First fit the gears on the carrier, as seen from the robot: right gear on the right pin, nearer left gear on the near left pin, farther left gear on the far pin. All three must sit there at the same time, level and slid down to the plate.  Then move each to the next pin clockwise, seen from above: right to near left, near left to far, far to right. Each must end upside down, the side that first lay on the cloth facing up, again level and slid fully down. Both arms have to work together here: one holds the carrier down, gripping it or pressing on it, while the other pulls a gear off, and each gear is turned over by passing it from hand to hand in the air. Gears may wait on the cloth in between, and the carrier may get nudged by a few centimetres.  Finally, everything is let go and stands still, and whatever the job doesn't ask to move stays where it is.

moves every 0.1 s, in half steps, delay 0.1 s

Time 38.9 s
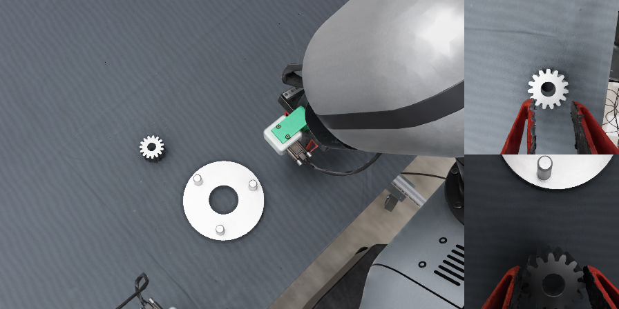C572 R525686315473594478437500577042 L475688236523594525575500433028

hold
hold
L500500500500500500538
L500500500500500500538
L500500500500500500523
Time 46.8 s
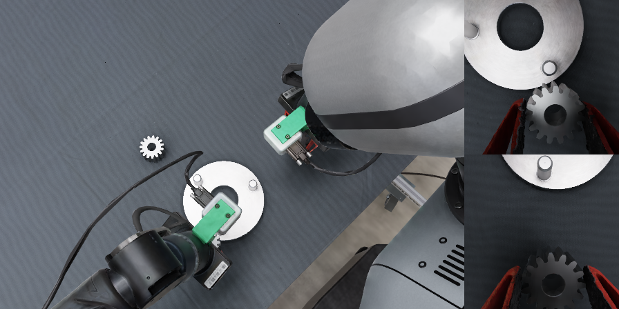C572 R525686315473594478437500577042 L490690274523594525575499434042

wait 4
L506498506
L510498512
L513498515
L512498520
L509500520
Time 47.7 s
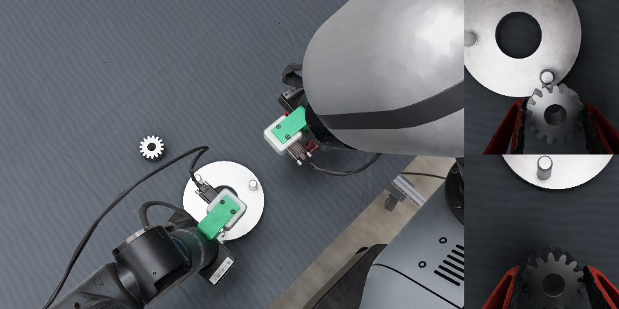C572 R525686315473594478437500577042 L492689275523594525575499434042

L509500520
L509498520
L509498520
L506504517
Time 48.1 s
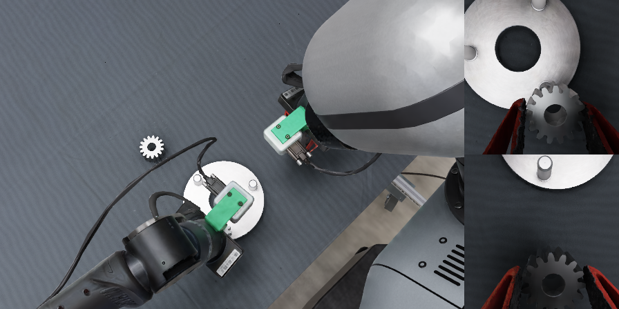C572 R525686315473594478437500577042 L494689278523594525575499434042

L503508511
L500514506
L500516503
L500512500
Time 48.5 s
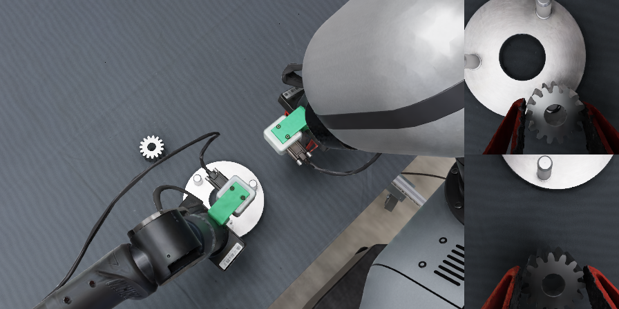C572 R525686315473594478437500577042 L495691280523594526575500434042

L500510500
L501510501
L501510501
L500510503
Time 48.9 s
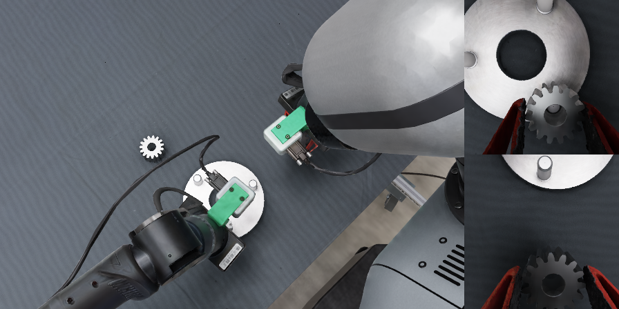C572 R525686315473594478437500577042 L495693280522594525575500434042

L499508501
L499508501
L500508500
L500508500
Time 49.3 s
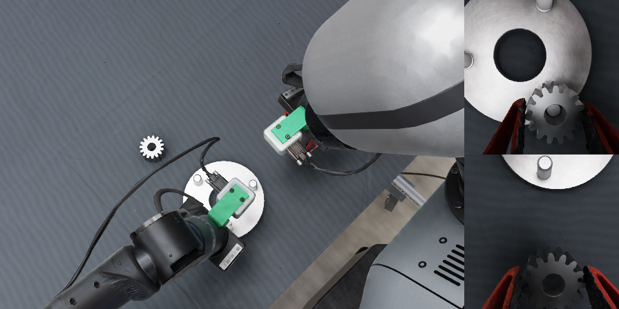C572 R525686315473594478437500577042 L495694280523594525575500434042

L500508500
L499506501
L499506501
L499508501
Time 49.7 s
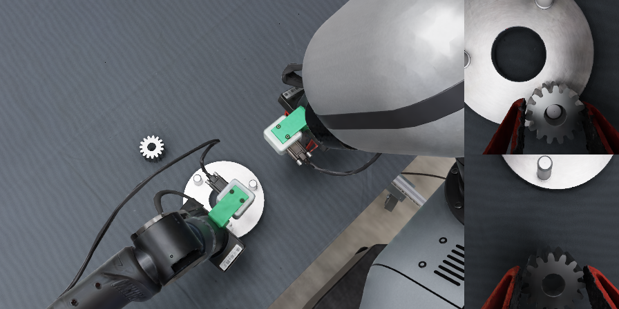C572 R525686315473594478437500577042 L495695280523594525575500434042

L499508501
L499508501
L500506503
L500506503
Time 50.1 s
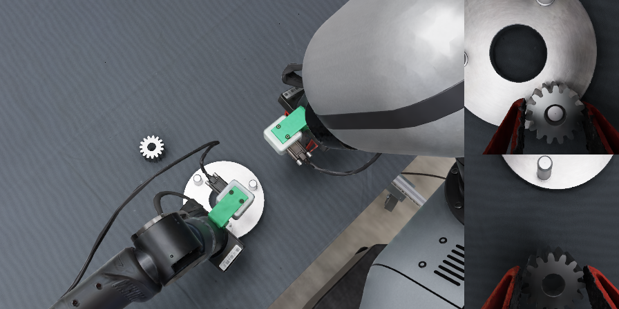C572 R525686315473594478437500577042 L495697280523594525575500434042

L501504501
hold
hold
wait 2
L500502500500502500521
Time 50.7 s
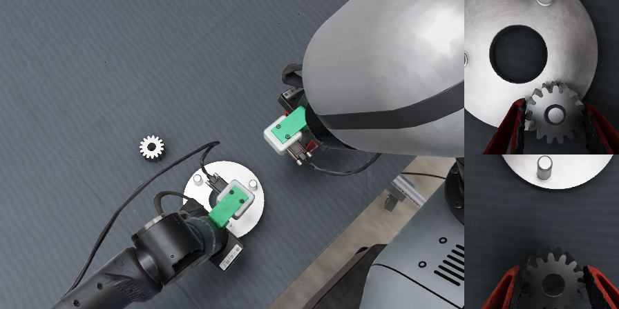C572 R525686315473594478437500577042 L495697281523594526575500434042

L501502501500502500521
L500502500500500500514
hold
L497502497
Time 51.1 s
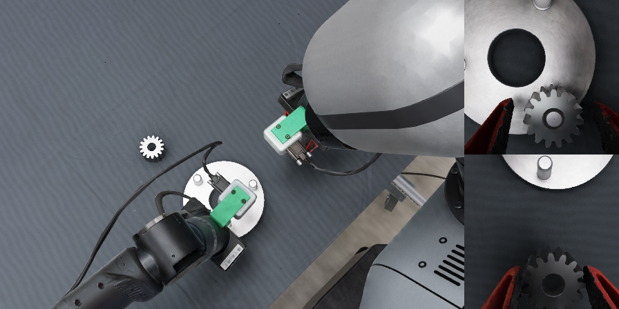C572 R525686315473594478437500577042 L495697281523594526574500433062

L496500499
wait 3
L499472499
L499444499
L497426503
L493424504
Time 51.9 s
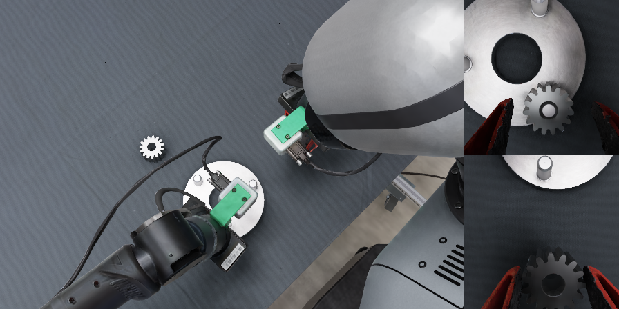C572 R525686315473594478437500577042 L496693280524594525575499433062

L494452503
L494480503
L499496499
hold
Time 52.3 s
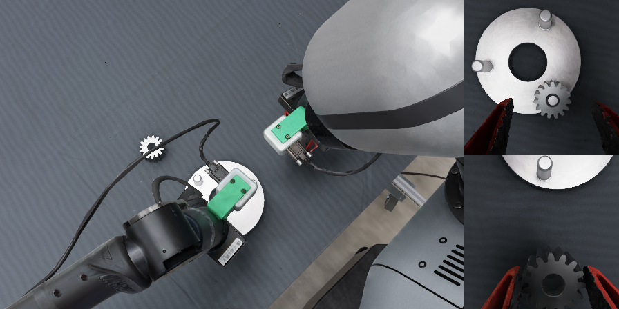C572 R525686315473594478437500577042 L495684281523594526574501433062

L501500496
hold
L494504506
L477514525496500502500
L453526552494502503500
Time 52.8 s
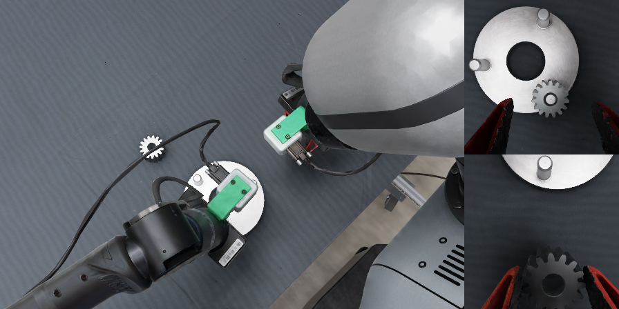C572 R525686315473594478437500577042 L494684281523594525574499433062

L433530582497502503500
L420526598
L409520604
L405512606503498500500
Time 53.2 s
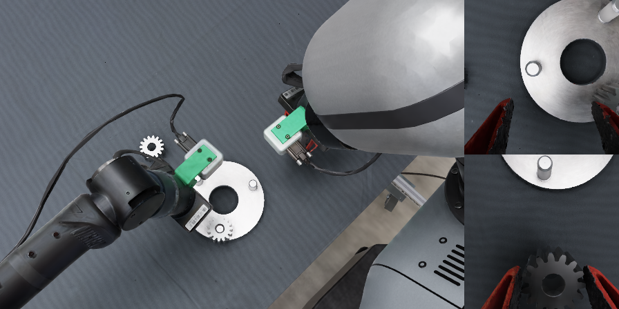C572 R525686315473594478437500577042 L483690293523595522573498432062

L412502598506496500500
L428496581508494500500
L455494553506496500500
L482496524
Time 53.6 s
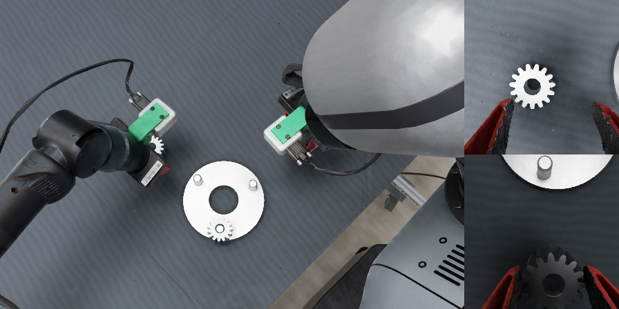C572 R525686315473594478437500577042 L466692310523594525574499433062

L499498513
L503498508
L502498507
L502498504
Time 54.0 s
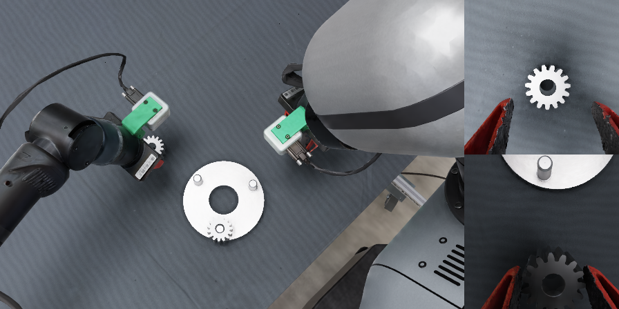C572 R525686315473594478437500577042 L464691313523594525575499434062

L502498504
L502498504
hold
hold
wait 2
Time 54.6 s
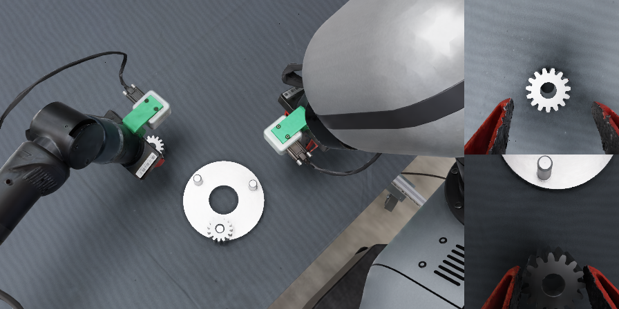C572 R525686315473594478437500577042 L464691313523594526575500434062

R493500493 L500510503
R486500486 L502520507
R480500481 L504528507
R477500478 L507530504
R478500479 L507530504
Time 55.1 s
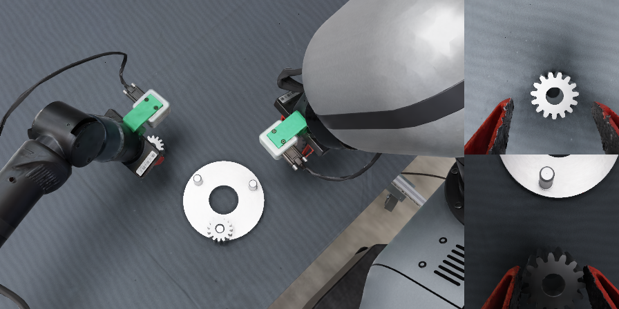C572 R523686312474594478437500578042 L464694315523594526575500434062

R478500479 L507528507
R478500479 L507528507
R478500479 L509526505
R478504479 L506518503
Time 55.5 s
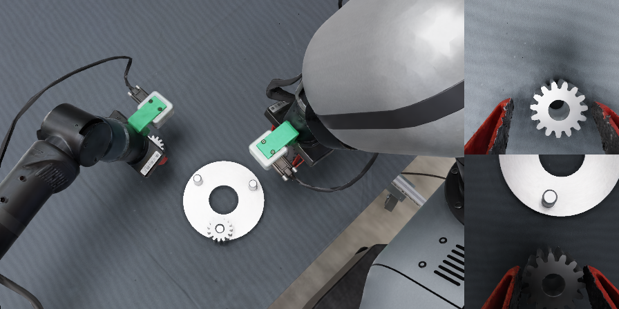C572 R520686309474594478437501578042 L464698316523594526575500434062

R478506479 L503508500
R478510479 L501504499500502500466
R480512481 L501504499500502500466
R487508488 L501504499500500500480
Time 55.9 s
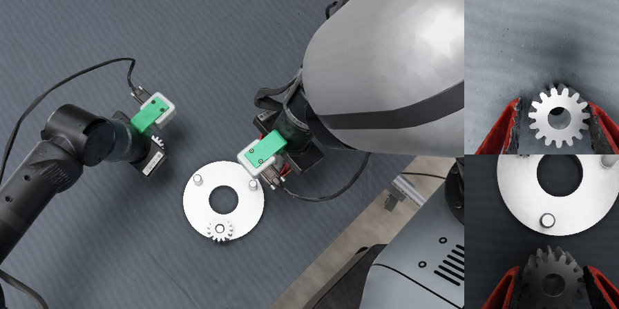C572 R515687305473594478437500578042 L465699317523594526574500433045

R496504493 L499504499500498500487
L499492499500500500487
L500484497500500500487
L499476499
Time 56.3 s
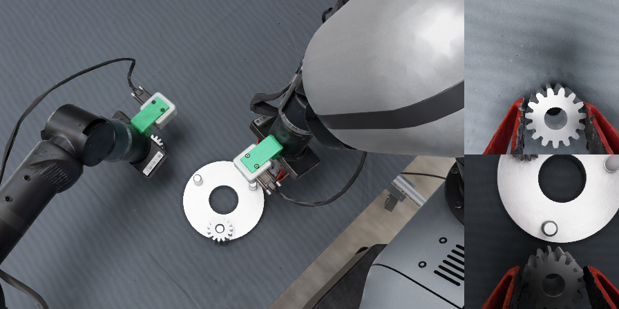C572 R514688304474594478437500578042 L465699317523594526574500433042

L499472501
L496470502
L497474500
L497478500
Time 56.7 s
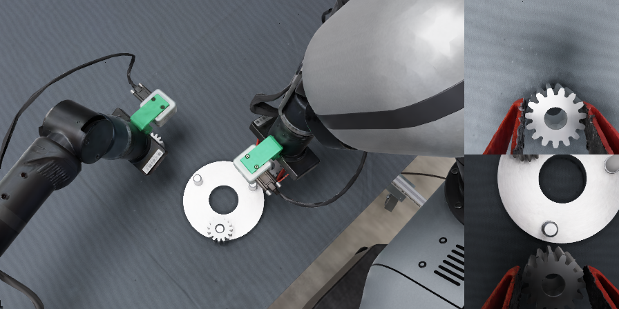C572 R514688304474594478437500578042 L465696316523594525574500433042

L497480500
L497478500
L497478500
L497480500
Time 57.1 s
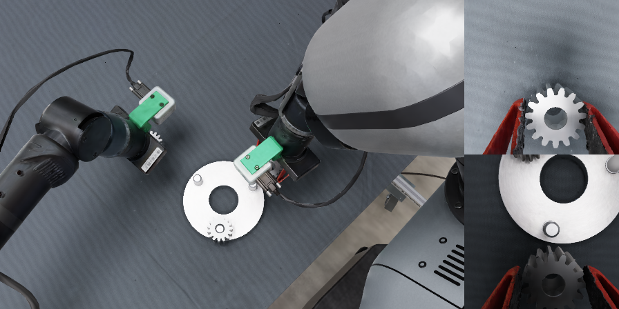C572 R514688304474594478437500578042 L465694316523594525574500433042

L497482500
L499482499
L499484499
L497484500
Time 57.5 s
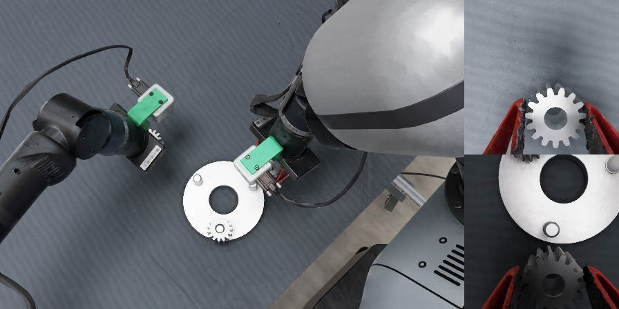C572 R514688304474594478437500578042 L465692316523594525574500433042

L496484499
L497484500
L499486499
L499486499
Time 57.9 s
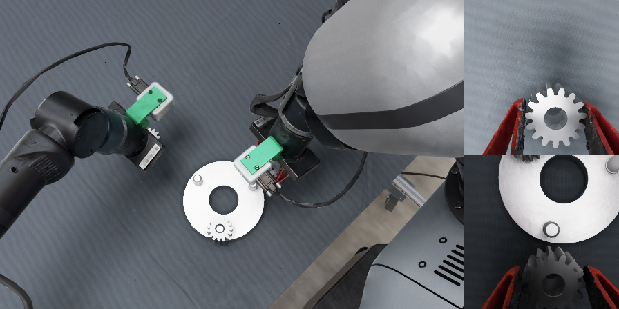C572 R514688304474594478437500578042 L465691317523594526574500433042

L499486499
L497484500
L497484500
L499484499
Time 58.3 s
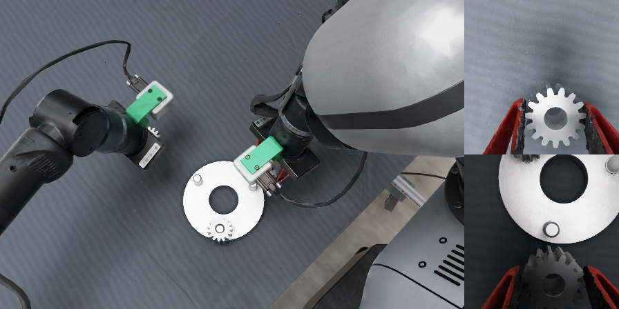C572 R514688304474594478437500578042 L465689317523594525574500433042

L499486499
L497488497
L496490499
L499490499
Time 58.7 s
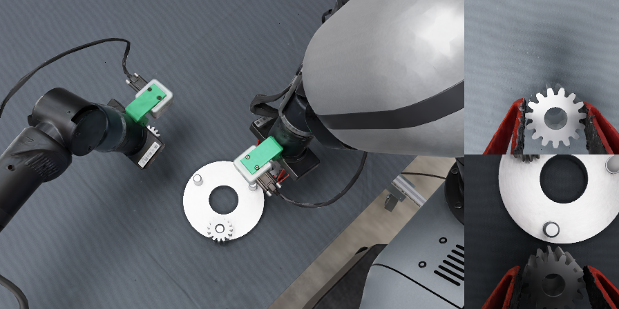C572 R514688304474594478437500578042 L465688317523594526574500433042

L499492499
L499492499
L497494500
hold
hold
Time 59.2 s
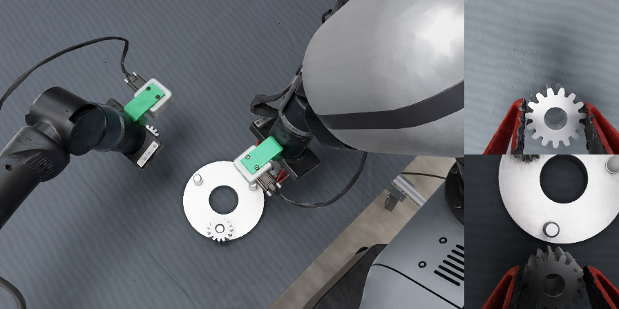C572 R514688304474594478437500578042 L465688316523594526574500433042

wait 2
R493500496 L504500493
R487500490 L505500486
R484500488 L504500482
R486498486 L501502482
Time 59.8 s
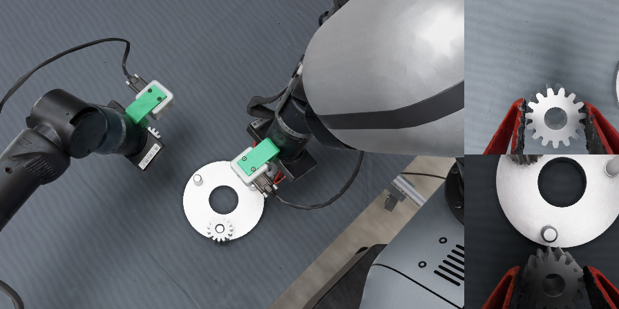C572 R513688304474594479437500578042 L466687315524594525574499433042

R484498488 L501504482
R483498486 L504506482
R483498486 L504506482
R484496488 L505506480
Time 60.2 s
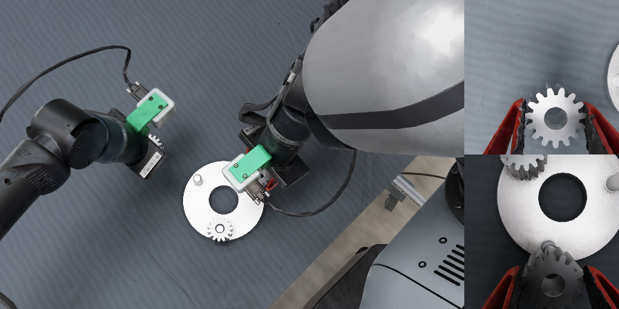C572 R510688301474594478437500578042 L467687312524594525575499433042

R487502490 L504504482
R490506493 L504504482
R496506496 L501504487
R499506499 L501506487
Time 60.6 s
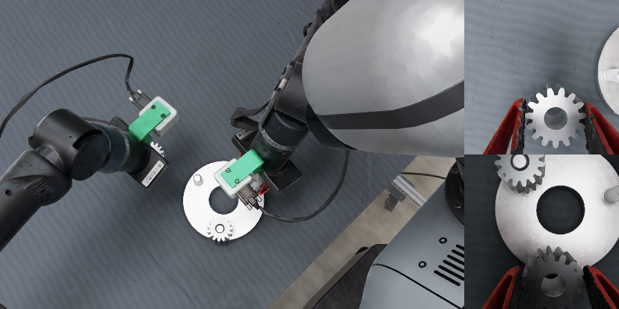C572 R507689299473594479437500578042 L467687308524594525575499433042

R499510499 L503506489
R501510499 L504504487
R501510499 L503504489
R501512499 L501504490
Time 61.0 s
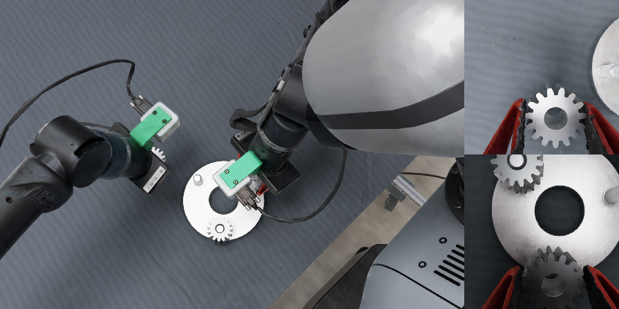C572 R507690299473594479437499578042 L468687306524594525575499433042

R501516499 L501504490
R501518499 L501504490
R503522500 L503504491
R503524500 L503504491
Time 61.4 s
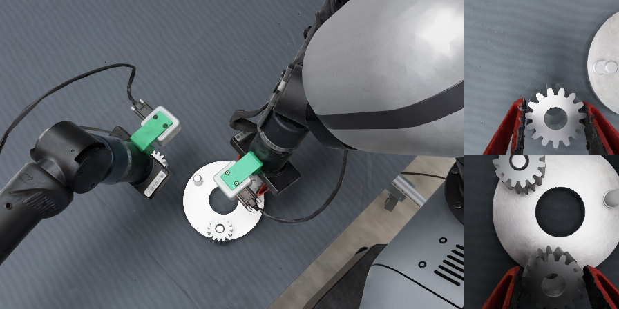C572 R507690299473594479436499577042 L468687305524594525575499433042

R500500500500500500490 L500500500
L500500500
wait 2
R506488506
R510474510
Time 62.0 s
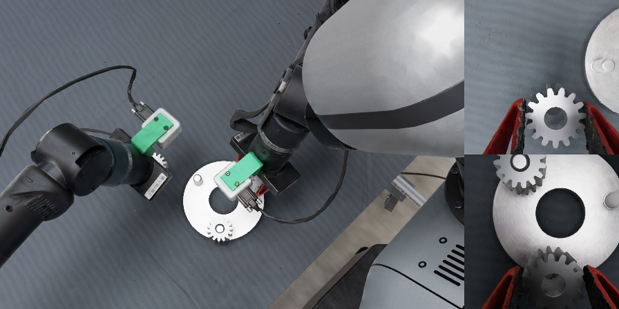C572 R507690299472594479435498576042 L469687304524594525575499433042

R516476512
R516486518
R514496514
R514496514499502499490
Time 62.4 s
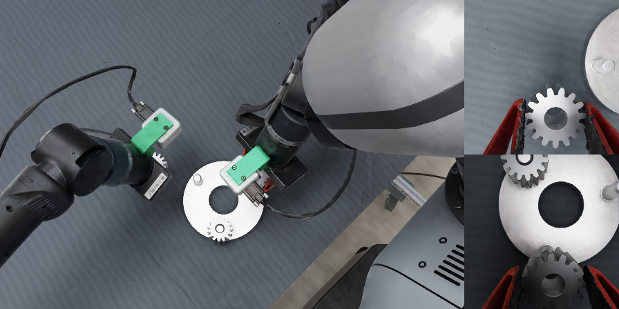C572 R509687300472594478435499576042 L469687304524594525575499433042

R516496512
R513496510
R512496511
R513496510
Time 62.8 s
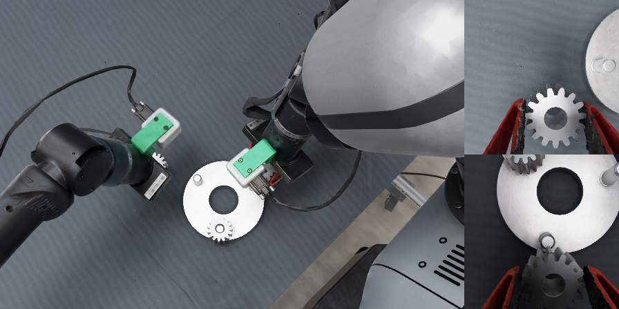C572 R512687303473594479436499577042 L469687304524594525575499433042

R512496508500502500490
R510496507
R507496504
R509498503
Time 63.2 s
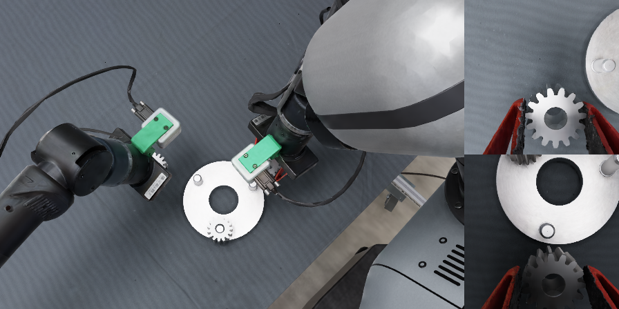C572 R514687304473594479437499578042 L469687304523594525575499433042

R509500505
R511500505
R511500505
R510500504
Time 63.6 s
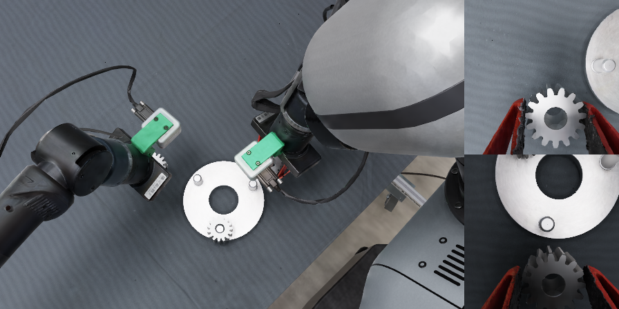C572 R515687305473594479437500578042 L469687304523594525575499433042

R506500503
R500500497
R498500493
R496502493
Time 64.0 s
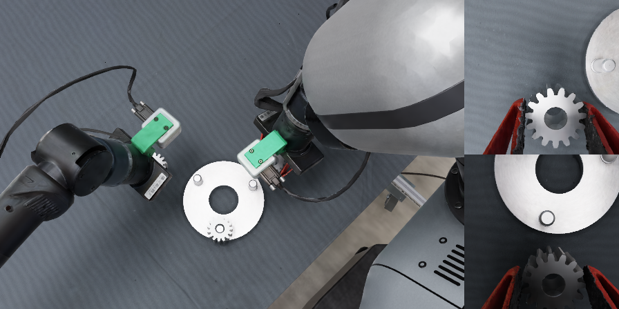C572 R516687306474594479438500578042 L469687304524594525575499433042

R494502494
R493502493
R494502492
R494502492
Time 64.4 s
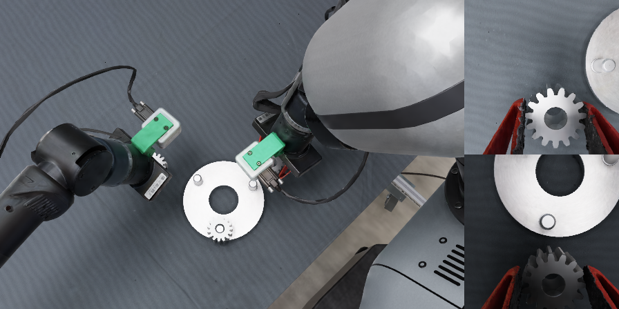C572 R515688305474594479438500578042 L469687304524594525575499433042

R497500494
R498498496
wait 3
R494498494
R488498489499500499490
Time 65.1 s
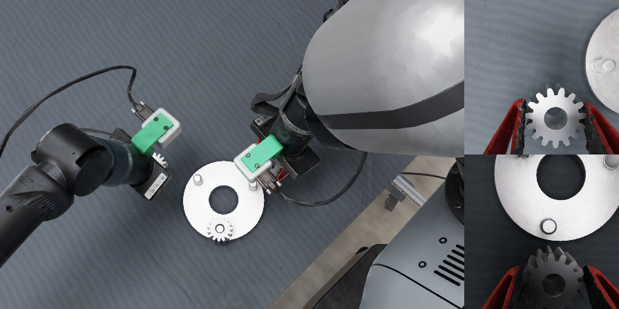C572 R514688305473594479437500578042 L469687304524594525575499433042

R486498486
R484498488
R484498488
R487496488
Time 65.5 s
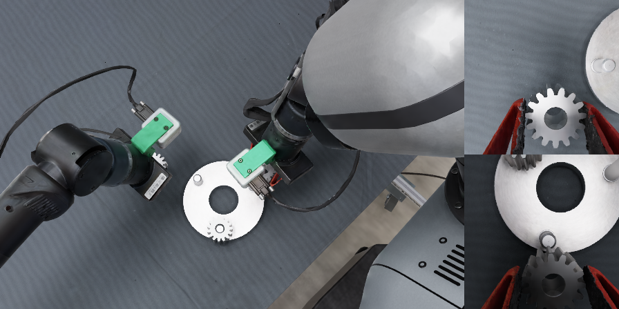C572 R512689302474594479437500578042 L469687304524594525575499433042

R487496488
R486496489
R486498489
R486498489
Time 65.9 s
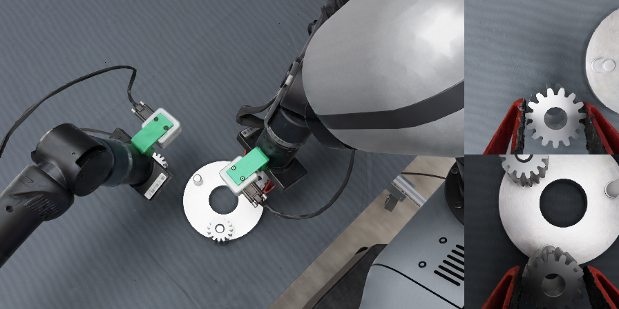C572 R509688300473594478437500578042 L469687304524594525575499433042

R490504493
R494508494
R500512497
R500514500
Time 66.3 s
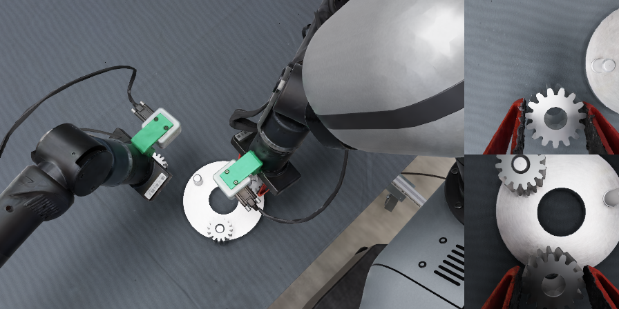C572 R507689299473594478437500578042 L469687304523594525575499433042

R501510501
R501510501
R500512500
R499514501
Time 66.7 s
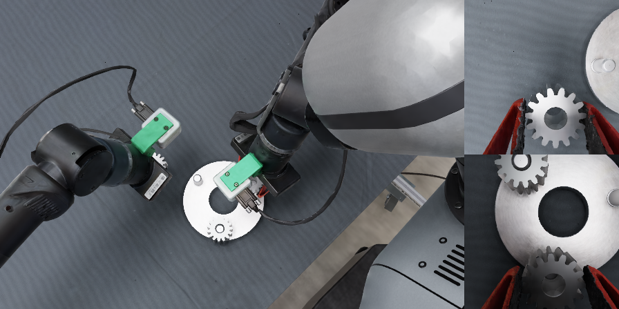C572 R507690299474594479437500577042 L469687304523594525575499433042

R500516500
R499518501
R500512500
R500508500
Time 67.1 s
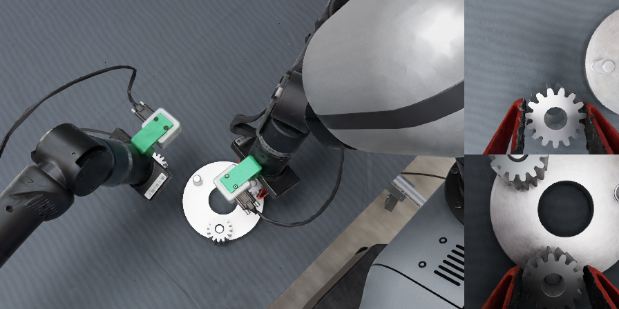C572 R507693299474594479437500578042 L469687304523594525575499433042

R501508501
R500506500
R500508500
R500508500
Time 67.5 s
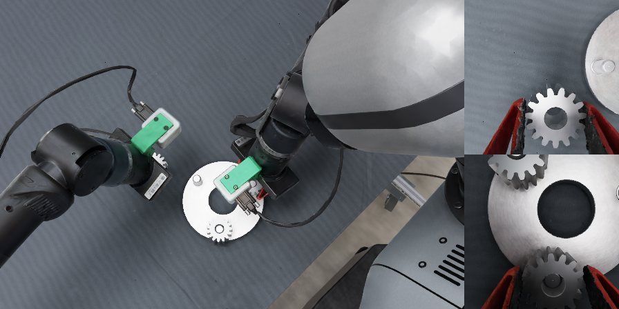C572 R507694299474594479437500578042 L469687304523594525575499433042

R500508500
R500508500
R500508500
R500504500
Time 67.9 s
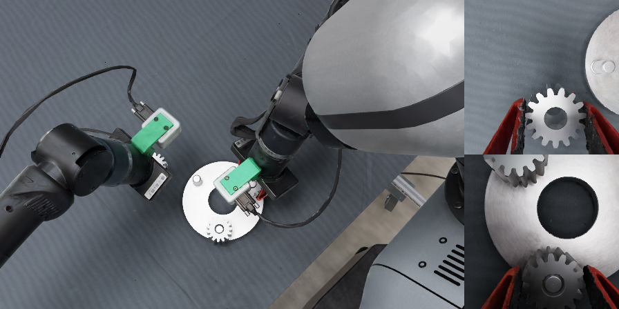C572 R507696299474594479437500578042 L469687304523594525575499433042

hold
hold
hold
R499500501499500501521 L507500490
R499500501499500501521 L515502481
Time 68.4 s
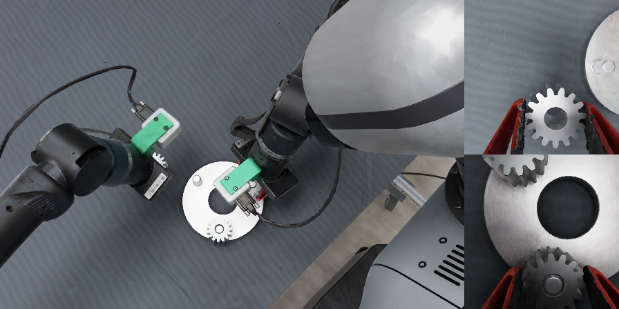C572 R507696298474594478437500578045 L469687304523594526575499433042

R503502503500500500514 L518502476
L515504473
R510494507 L511502477
R516486512 L509502481
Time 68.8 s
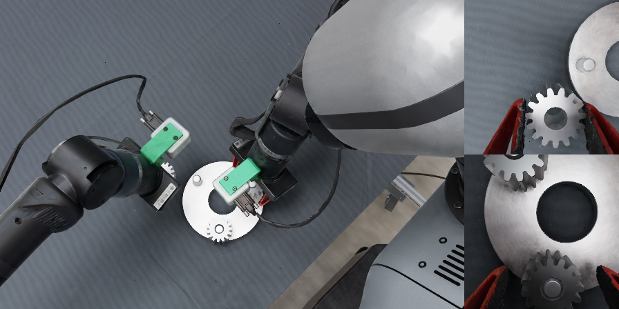C572 R507696298473594478437500578061 L472687300524594526574499433042

R520480516 L508502486
R516480518 L507502487
R516482518 L505502489
R516480518 L503502489
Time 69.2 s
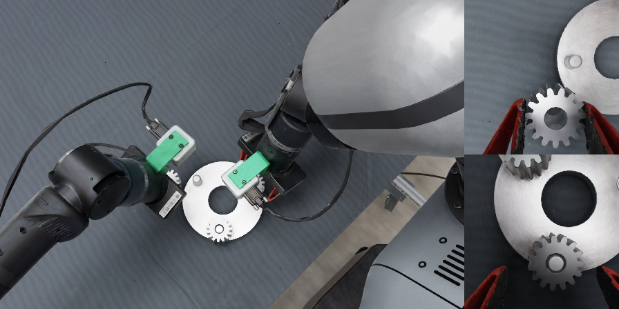C572 R510692300473593477437500577061 L474687297524594525574499433042

R517480519 L504502490
R517482519 L504500490
R515484517 L504500490
R513486515 L503502491
